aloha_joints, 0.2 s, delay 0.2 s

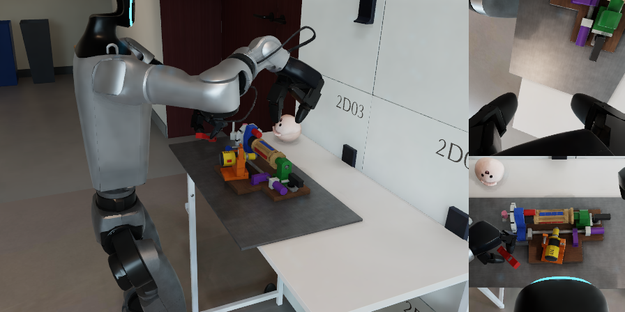R joints -74 -64 60 -13 -23 46 58, 332 -161 223, -22 -7 -97, 94 26 -23, 54, tips -18 51 129, -19 115 126, -50 44 59. L joints -48 75 -85 4 1 -23 23, 256 149 79, -18 -41 -89, 67 -71 19, 17, tips 8 71 122, 10 95 128, 46 41 54. Camera -90 -920 514, 34 85 -40, 93 -37 1
[-0.840, 1.310, -1.490, 0.075, 0.014, -0.407, 0.400, 0.18, 0.008, 0.071, 0.122, 0.010, 0.095, 0.128, 0.046, 0.041, 0.054, -1.295, -1.122, 1.045, -0.223, -0.398, 0.804, 1.012, 0.57, -0.018, 0.051, 0.129, -0.019, 0.115, 0.126, -0.050, 0.044, 0.059]

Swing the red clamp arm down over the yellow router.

[-0.824, 1.288, -1.445, -0.259, -0.322, -0.003, 0.404, 0.00, 0.008, 0.071, 0.122, 0.010, 0.096, 0.128, 0.046, 0.041, 0.054, -1.295, -1.122, 1.045, -0.223, -0.398, 0.804, 1.012, 0.63, -0.018, 0.052, 0.129, -0.019, 0.115, 0.126, -0.050, 0.044, 0.058]
